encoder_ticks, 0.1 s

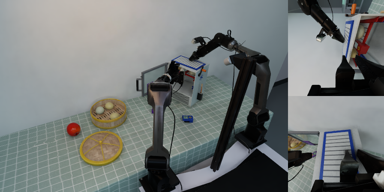R joints -3 107 -105 23 56 -26, 502 -244 284, 62 31 -72, 34 -93 -11, 31. L joints -32 116 -82 46 -42 51, 447 -94 275, 50 -87 3, 1 -2 -100, 35. Camera -441 580 841, 73 -37 -58, -45 -89 0
2011,3260,856,2309,2680,1755,31,1679,3368,1114,2574,1564,2630,35

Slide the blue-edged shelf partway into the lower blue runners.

2010,3248,899,2322,2640,1731,32,1663,3402,1057,2597,1600,2604,34
